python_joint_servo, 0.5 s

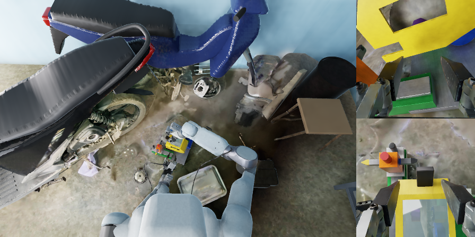R joints 3 69 -62 68 50 -39 -25, 556 59 225, 15 44 -88, 94 -33 0, 53. L joints 72 -80 6 -74 10 -3 -23, 465 33 113, 92 -19 -35, -32 -88 -35, 46. Camera 58 -6 1557, 44 0 -90, 2 -100 1
right.servo_j([0.059, 1.203, -1.089, 1.190, 0.873, -0.677, -0.435])
right.gripper.move(0.053)
left.servo_j([1.248, -1.392, 0.096, -1.283, 0.166, -0.049, -0.397])
left.gripper.move(0.046)

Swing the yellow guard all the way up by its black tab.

right.servo_j([0.060, 1.201, -1.093, 1.188, 0.874, -0.678, -0.434])
right.gripper.move(0.052)
left.servo_j([1.245, -1.395, 0.102, -1.280, 0.164, -0.050, -0.395])
